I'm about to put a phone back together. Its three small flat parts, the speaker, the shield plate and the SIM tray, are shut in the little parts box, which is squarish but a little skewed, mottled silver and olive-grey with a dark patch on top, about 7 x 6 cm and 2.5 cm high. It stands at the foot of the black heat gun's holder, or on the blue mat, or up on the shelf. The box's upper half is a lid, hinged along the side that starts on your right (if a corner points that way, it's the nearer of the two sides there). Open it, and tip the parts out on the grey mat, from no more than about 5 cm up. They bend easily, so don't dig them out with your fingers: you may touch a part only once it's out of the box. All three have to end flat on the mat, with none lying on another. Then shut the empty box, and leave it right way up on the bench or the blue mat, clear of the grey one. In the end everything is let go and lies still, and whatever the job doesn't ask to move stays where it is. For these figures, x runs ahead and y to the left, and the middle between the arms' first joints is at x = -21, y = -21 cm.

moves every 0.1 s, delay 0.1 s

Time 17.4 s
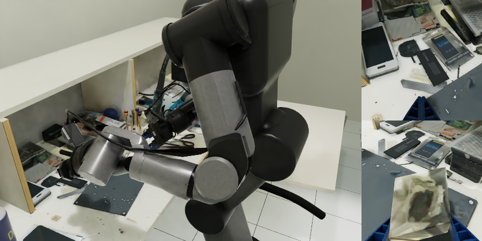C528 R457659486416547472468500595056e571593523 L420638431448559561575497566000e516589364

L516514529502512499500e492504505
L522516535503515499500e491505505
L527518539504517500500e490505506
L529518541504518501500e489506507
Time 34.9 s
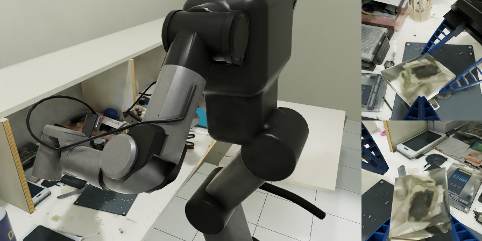C528 R442650465416547472469500595056e557597514 L436640454516556581598500480000e477582364

R520513510503493503490e512495517
R533520516503490502490e519492524
R545526520503488501490e524489529
R554526522503486501490e526485531
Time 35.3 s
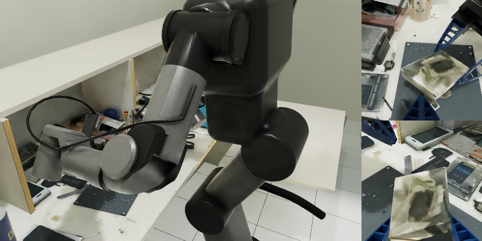C528 R451654469418544464458496591056e562594521 L436640454516556581598500480000e477582364

R564526523503484500490e527481533
R570522525501484498490e527478532
R571518525500486497490e526476530
R568513523499487496490e523476525
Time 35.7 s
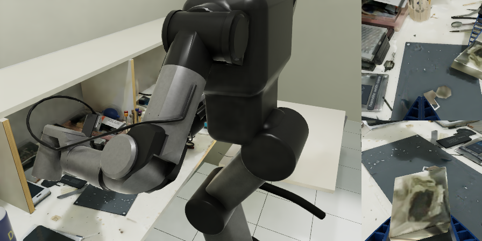C528 R476662477428544447439495579056e573587534 L436640454516556581598500480000e477582364

R561508520499489496490e519478520
R548505516499492497490e514482515
R530503510499495497490e509489509
R513502504e504496503
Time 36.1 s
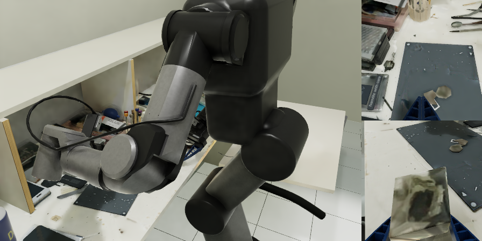C528 R498665483438546437428499570056e580579541 L436640454516556581598500480000e477582364

R502500502
hold
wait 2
R500504500 L503505500498498500514
R500508500 L506510501495496500508
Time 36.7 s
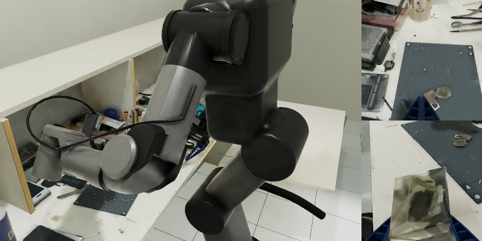C528 R500665484439547436428500569056e580579542 L436640454516556581598500481001e477582363

R500511500 L509513502494496500505
R501511499 L510513502495496501500
R501509499 L509513501495496501507
R500507499 L510513502495496500507
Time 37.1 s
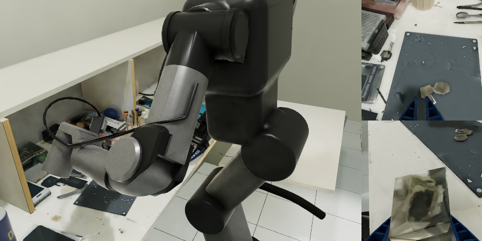C528 R500669484439547436428500569056e579581540 L439645454510563577599499488008e480582362

R500505499 L509512503495496500500
R500505499 L510512503494496500500
R499503499501500500519 L510512503494495500507
R500502499501500500519 L510512503495496500507
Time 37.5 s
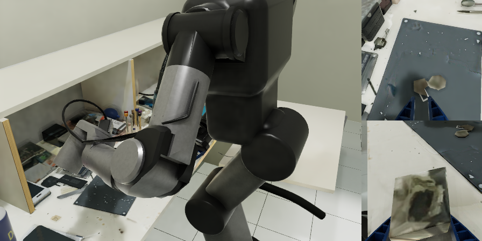C528 R500671484439547436428500569057e579582539 L442650454505569572600498495015e483583361

R500500498500500501516 L510512503495496500500
L508510502496496500500
R503496502 L508510503496496501507
R504492504 L508511502495496501507
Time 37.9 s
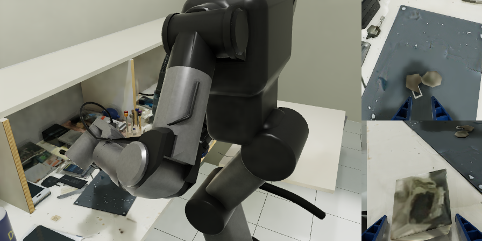C528 R500670484439547436428500569073e579582539 L445654455500574567600498502021e485584361

R505491506 L509510504496497500500
R504491505 L508509503496497500500
R504493504 L507508502497497500500
R503493504 L507506502497498500508
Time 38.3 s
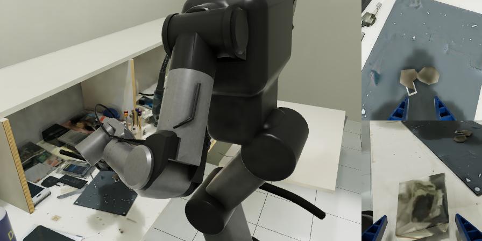C528 R502667485439547436427499569073e581579541 L448658455496578562600499507026e488586363

R503493504 L505505502498498499508
R503493504 L504504503499499500505
R503494503 L503505501498499500500
R502495503 L504504501
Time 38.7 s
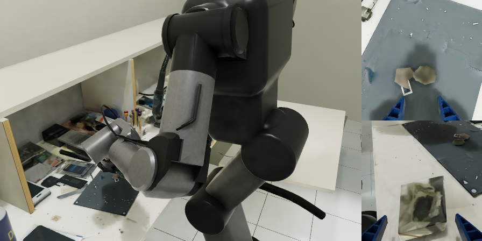C528 R503664486439547436427499569073e583576543 L449660456495580559599499510034e490588364

R502495502 L503503502499499500500
R502496502 L503503502
R502496502 L504503501499499500500
R501496503 L503502501
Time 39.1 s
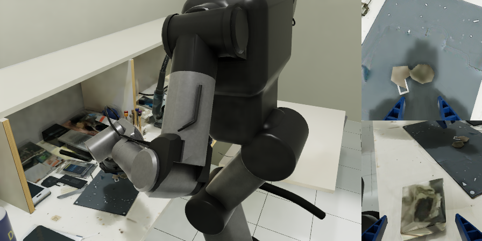C528 R504662487439547436427499569073e584575544 L450662456494581558599500512034e491589365

R501497502 L503502502499499500500
R501497502 L502502501
R501497502 L503502501499500500500
R501496503 L502503501498500500500
